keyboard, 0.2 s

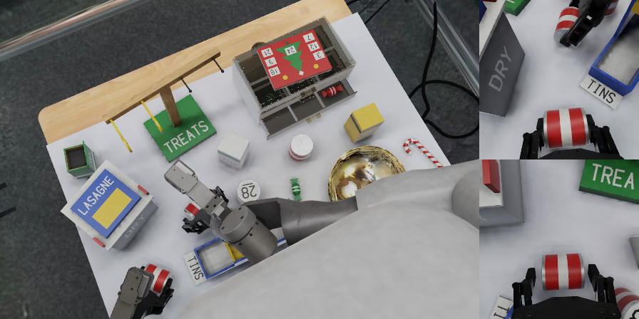R -82 970 166, -38 87 32, 64 0 77, 70. L -170 974 24, 27 71 65, 92 1 -39, 52. Camera 1012, 0 96 27, 100 0 0

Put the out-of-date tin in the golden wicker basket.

R> a1 f5 w1 x1 L> x41
